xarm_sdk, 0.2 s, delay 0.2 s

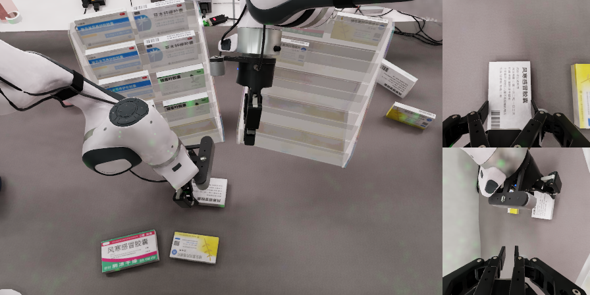R 349 -39 219, -65 9 -76, 76 -1 -65, 20. L 317 96 16, -2 -26 -97, -99 11 -1, 75. Camera -23 2 799, 52 3 -86, 0 -100 -4
right.set_servo_cartesian([349.1, -39.1, 218.6, -139.4, -3.7, 86.5])
right.set_gripper_position(192)
left.set_servo_cartesian([317.1, 96.1, 15.9, -179.7, -14.9, -96.6])
left.set_gripper_position(716)

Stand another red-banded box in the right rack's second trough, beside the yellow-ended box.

right.set_servo_cartesian([349.2, -39.2, 218.6, -139.4, -3.7, 86.5])
right.set_gripper_position(195)
left.set_servo_cartesian([317.1, 96.0, 15.9, -180.2, -15.0, -96.5])
left.set_gripper_position(721)
